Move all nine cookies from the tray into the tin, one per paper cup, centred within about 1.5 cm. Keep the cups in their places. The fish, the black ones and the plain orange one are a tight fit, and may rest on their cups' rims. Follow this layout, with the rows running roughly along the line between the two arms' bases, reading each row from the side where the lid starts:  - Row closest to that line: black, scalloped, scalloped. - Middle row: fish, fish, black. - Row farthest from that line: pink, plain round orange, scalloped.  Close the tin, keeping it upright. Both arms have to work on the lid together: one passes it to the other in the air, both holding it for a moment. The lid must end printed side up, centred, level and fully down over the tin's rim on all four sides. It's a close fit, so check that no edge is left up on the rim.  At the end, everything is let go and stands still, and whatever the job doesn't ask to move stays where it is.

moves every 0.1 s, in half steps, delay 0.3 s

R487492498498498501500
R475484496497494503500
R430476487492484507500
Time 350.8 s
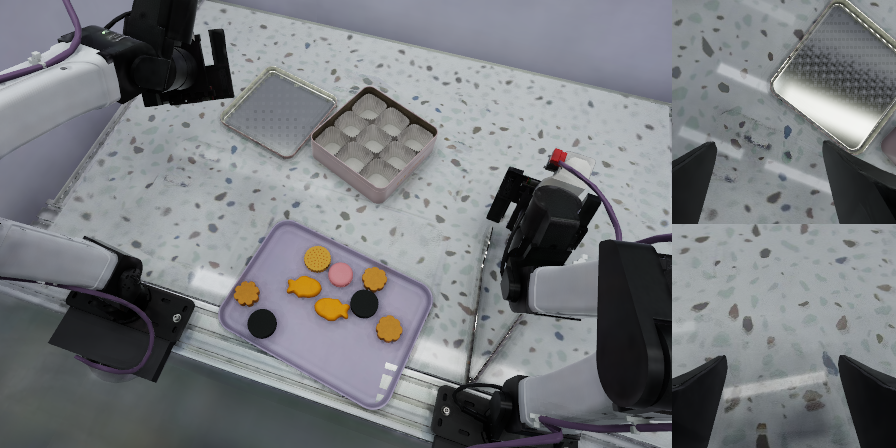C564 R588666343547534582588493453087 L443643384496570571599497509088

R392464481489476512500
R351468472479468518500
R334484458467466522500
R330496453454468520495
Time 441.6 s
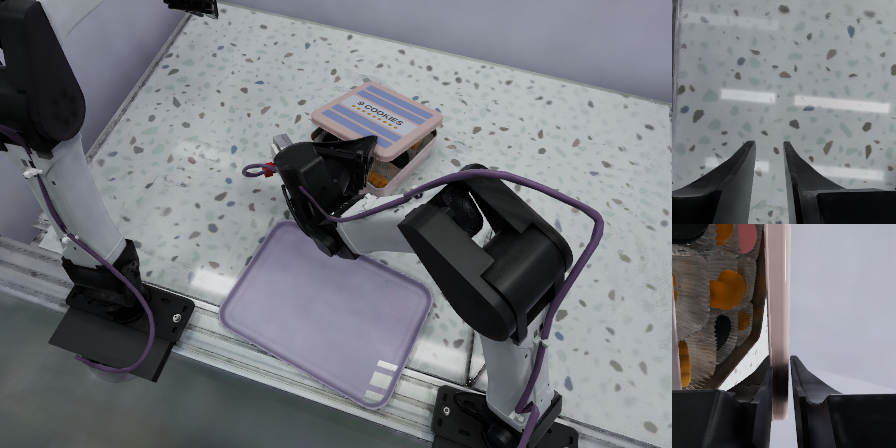C564 R515654365530527591503404528012 L445635424514572568598501479024

R510502499502496506490
R511500496
R509500495502498506490
R508502493503498508490
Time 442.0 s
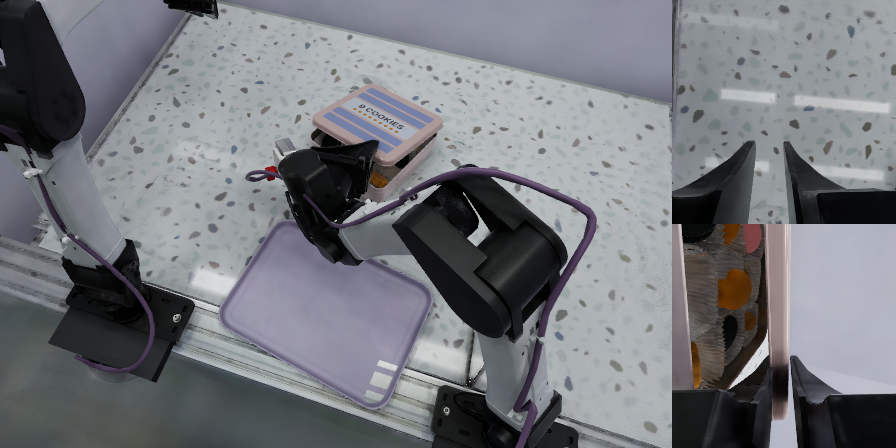C564 R515655364529525592506403525012 L445635424514572568598501479024

R504504494505500509490
R504508492508502510490
R500514494511502513490
R497518492515504514490
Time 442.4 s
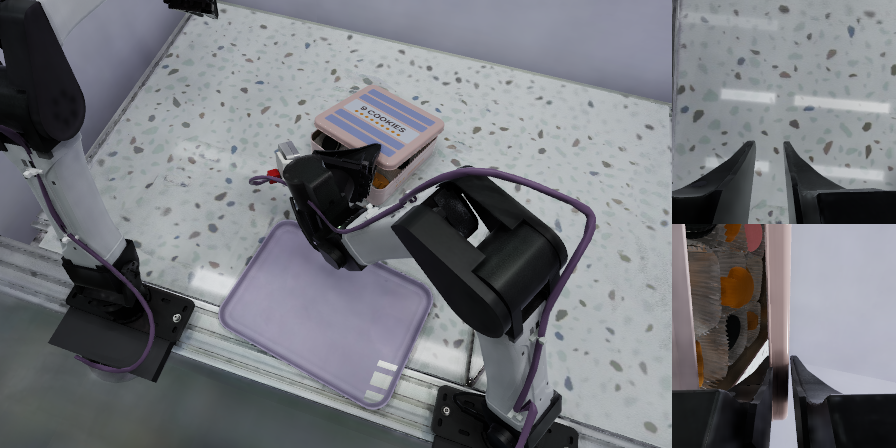C564 R516656363529524593507403523012 L445635424514572568598501479024

R494520494515504512504
R494516494513504508500
R494514494511500503508
R494510494510500499500
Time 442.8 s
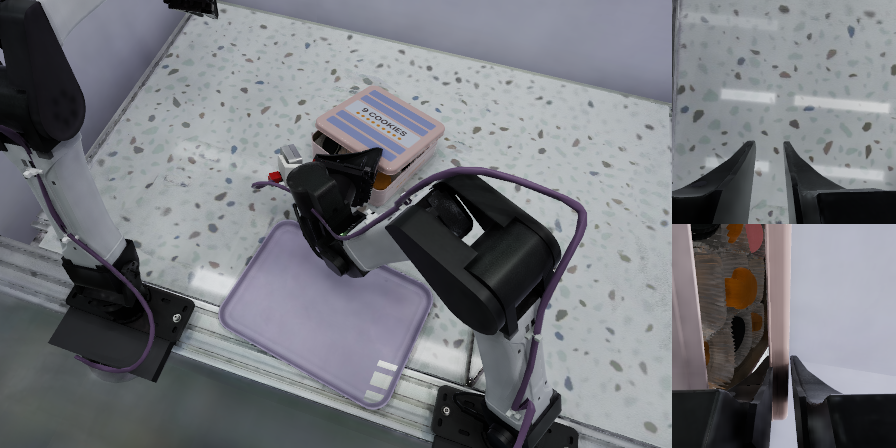C564 R516658362529521593511402518012 L445635424514572568598501479024

R494506494506498498514
R492500494504498499506
R493498492503498501507
R490496491502498506500
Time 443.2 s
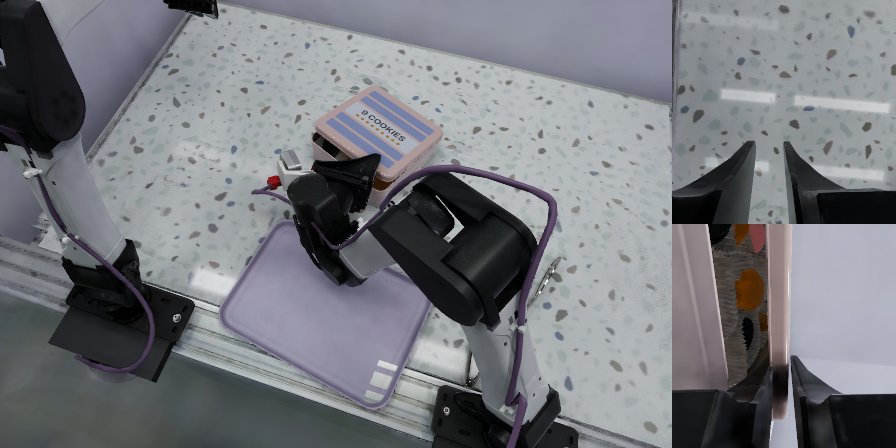C564 R516660361531517594511402514015 L445635424514572568598501479024

R490500484499498509500
R489502480497500511500
R488500477494500513500
R489496472494500515500
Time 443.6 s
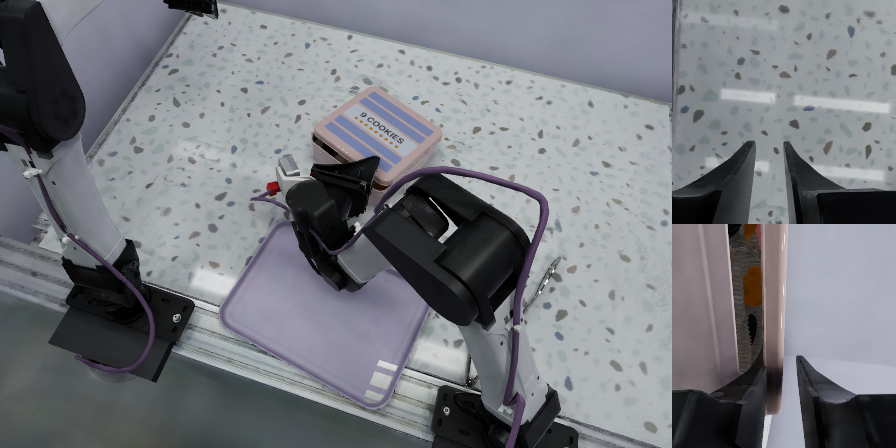C564 R515661360530517594509402515022 L445635424514572568598501479024

R487494468494498515500
R489492466496498514500
R489488466497500511500
R491484467499500509500
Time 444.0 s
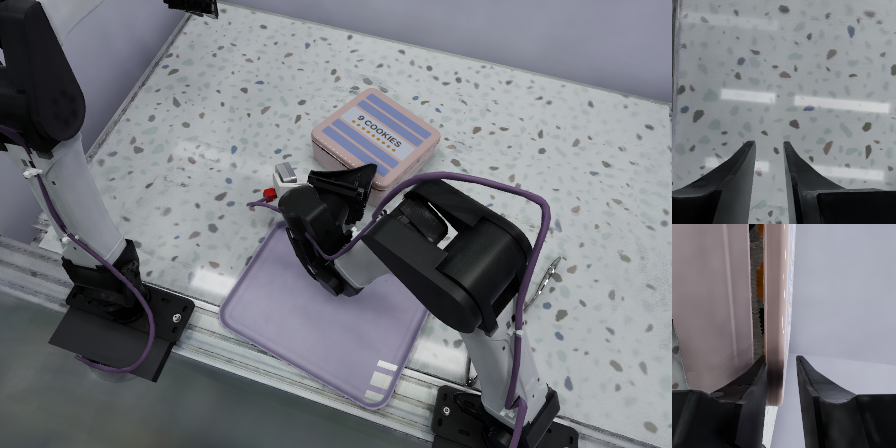C564 R514662356530520593512402517022 L445635424514572568598501479024

R492476471499500509500
R494468475501500508500
R495452491501502508500
R495438504501502510500
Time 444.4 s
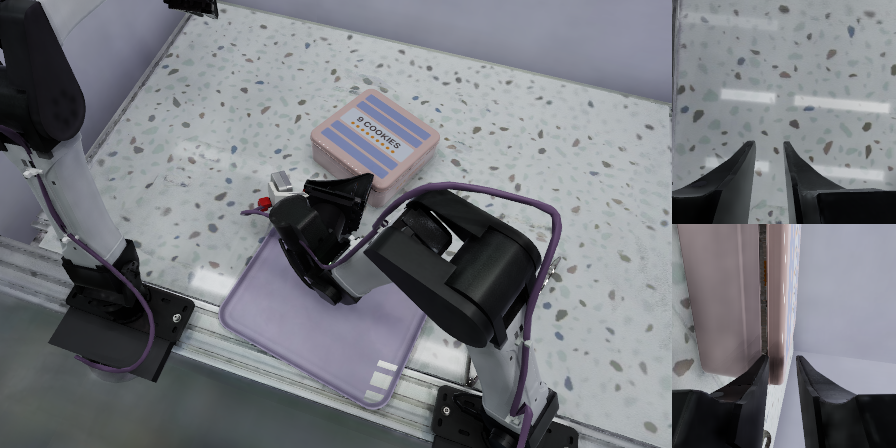C564 R512662351529523593513403520022 L445635424514572568598501479024

R493428549492500515500
R489420592485498520500
R497434649473496532500
R518460680460494539500
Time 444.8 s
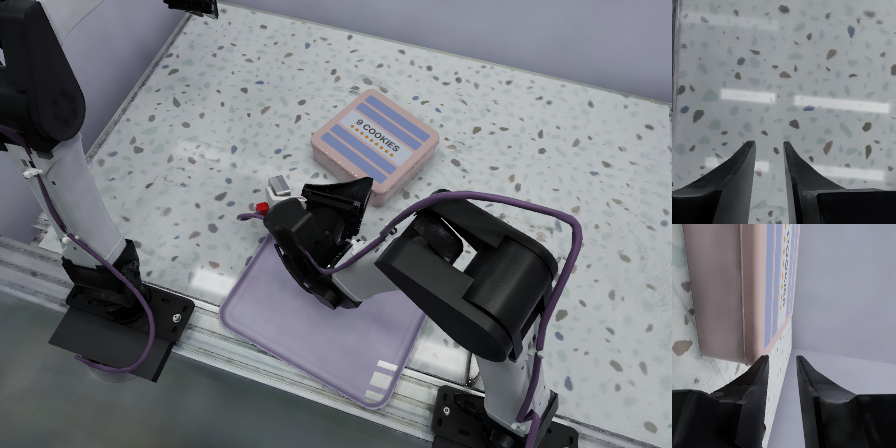C564 R512659349529525592511403522022 L445635424514572568598501479024

R546500681446492548489
R557542669434488554489
R577582635424488563488
R589592607422490575495
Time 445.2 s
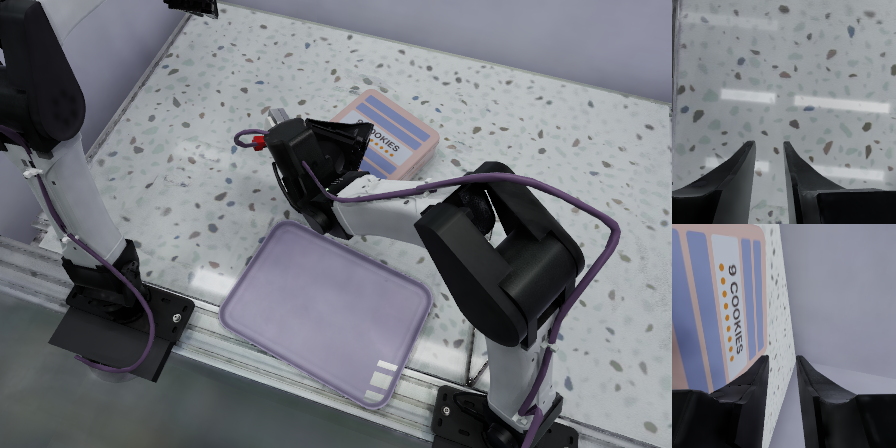C564 R515645377527536589529408528019 L445635424514572568598501479024

R587584564431494576492
R575570536441498577500
R534562501457496561500
R500554487469494546500
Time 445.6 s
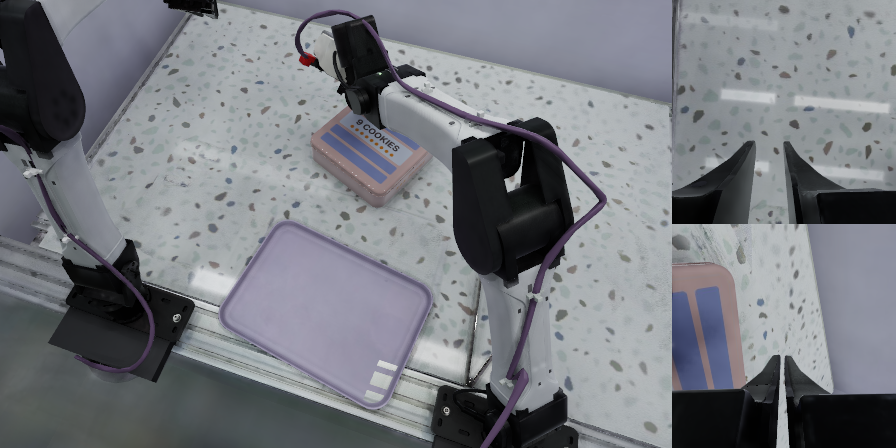C564 R533653402514565574552431551000 L445635424514572568598501479024

R470536480481490532500
R466514488491492524500
R475502496496494518500
R480498498497496516500
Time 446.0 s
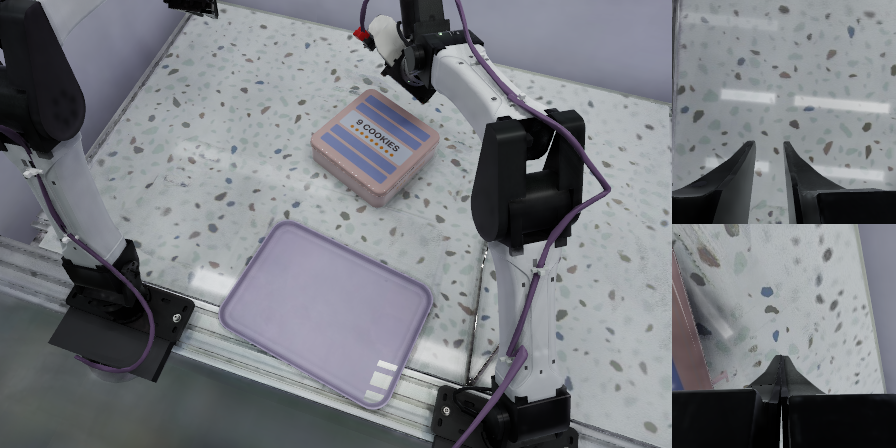C564 R542662402502579562564452560000 L445635424514572568598501479024

R482498497498498513500
R485498499498498513500
R487496500499498511500
R492496501499498509500
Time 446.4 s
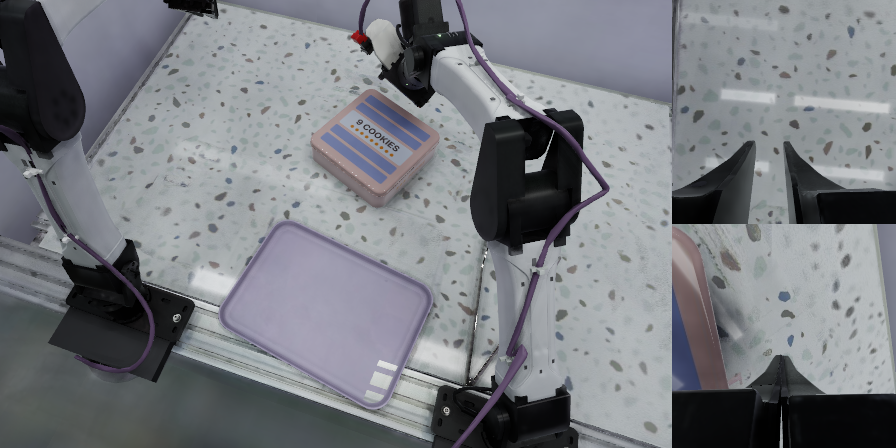C564 R540663402498580561565455561000 L445635424514572568598501479024

R499494503
R501492504
R502490506
R502490506
